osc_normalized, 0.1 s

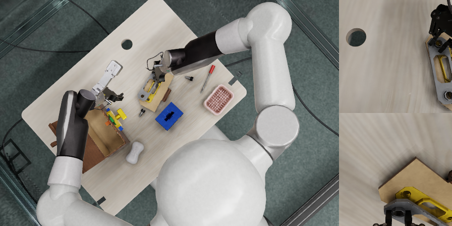R 405 -144 47, 17 30 -94, -87 50 0, 17. L 463 28 104, 6 -40 -92, -98 -19 1, 69. Camera 182 -22 1421, 5 -4 -100, -67 -74 0

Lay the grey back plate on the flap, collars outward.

[-0.018, -0.009, -0.006, -0.003, 0.003, 0.022, 1.00, 0.000, 0.000, 0.000, 0.000, 0.000, 0.000, -0.99]
